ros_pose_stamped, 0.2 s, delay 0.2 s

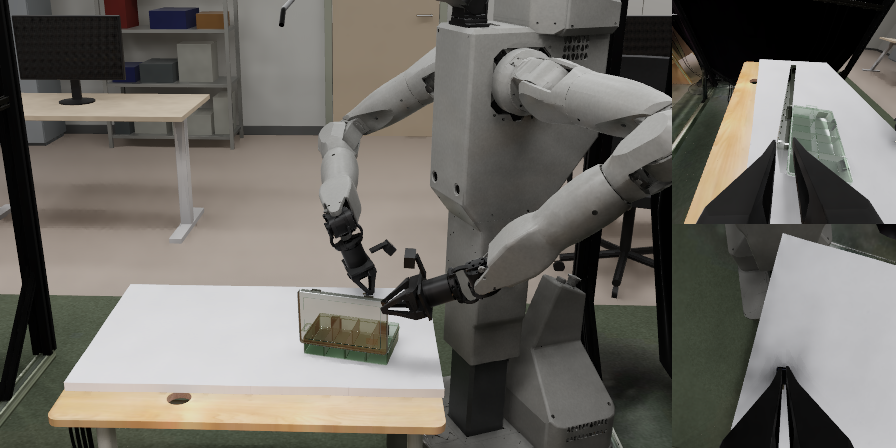R 329 -29 14, -38 4 -92, 11 99 -1, 5. L 446 338 155, 79 -47 -39, -48 -87 10, 20. Camera 1061 1694 881, -33 -88 -34, -94 35 0
right_pose: {position: {x: 0.3293, y: -0.0294, z: 0.0140}, orientation: {x: -0.056, y: -0.979, z: -0.007, w: 0.195}}
right_gripper: {position: 0.0049}
left_pose: {position: {x: 0.4457, y: 0.3377, z: 0.1552}, orientation: {x: 0.814, y: -0.180, z: 0.525, w: 0.175}}
left_gripper: {position: 0.0197}

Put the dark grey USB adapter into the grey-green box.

right_pose: {position: {x: 0.3325, y: -0.0251, z: 0.0215}, orientation: {x: -0.057, y: -0.979, z: -0.010, w: 0.194}}
right_gripper: {position: 0.0045}
left_pose: {position: {x: 0.4457, y: 0.3378, z: 0.1551}, orientation: {x: 0.814, y: -0.180, z: 0.524, w: 0.175}}
left_gripper: {position: 0.0195}
